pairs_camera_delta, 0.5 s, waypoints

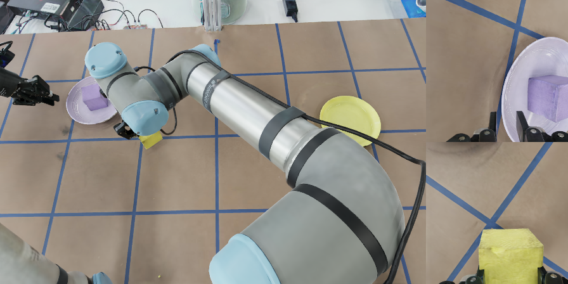R -196 -32 810, 4 41 91, 79 -57 22, 50. L -512 -135 877, 51 22 83, 82 -43 -39, 24. Camera 795, -4 -41 -91

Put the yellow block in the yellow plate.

R: position x=+185 y=-23 z=-12 rotation rx=+0.8 ry=+6.3 rz=+14.5 grip=-41 | L: rotation rx=+0.0 ry=+0.0 rz=-0.1 grip=-1
